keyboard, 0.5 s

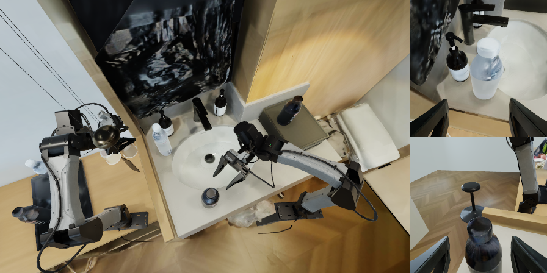R 61 690 190, -69 16 -70, -70 8 71, 60. L -283 649 350, 68 56 48, 58 -1 -81, 59. Camera 889, 0 89 46, 100 0 0

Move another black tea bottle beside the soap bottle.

R> a3 f10 s5 k1 q2 j1 L> d26 r2 w9 i2 e4 l1
